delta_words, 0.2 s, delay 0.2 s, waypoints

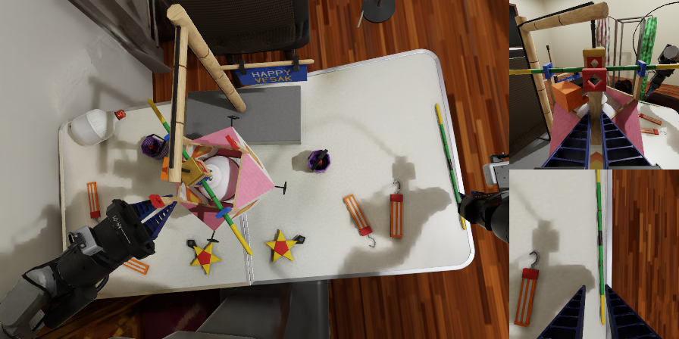R 360 807 26, -9 91 40, 99 4 14, 27. L -268 539 7, 81 -2 58, 58 1 -81, 14. Camera 903, -19 98 12, 98 19 0

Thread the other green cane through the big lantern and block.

R right 10 down 8 away 2 tipaway 1 tipright 2 open 1 L right 0 close 14
